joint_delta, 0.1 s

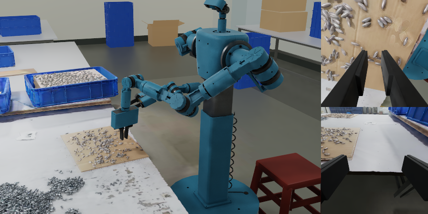R joints 69 -89 75 115 -31 -29 -152, 384 -421 77, 93 0 -36, 1 -100 2, 72. L joints -138 -113 152 -55 -32 90 6, 534 -7 70, 6 -10 -99, -94 -35 -2, 18. Camera 942 1677 861, -32 -88 -34, -94 34 0

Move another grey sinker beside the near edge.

L482509481502502509461498
